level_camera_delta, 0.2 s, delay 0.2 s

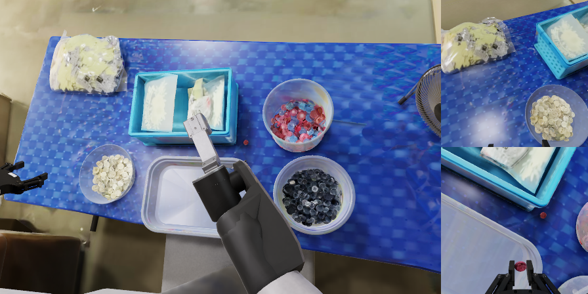R -143 784 147, -7 96 29, 92 -5 39, 16. L -619 693 151, 24 82 52, 90 1 -43, 70. Camera 869, -21 94 25, 98 22 0

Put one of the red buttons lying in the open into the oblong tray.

R456560484504513508484
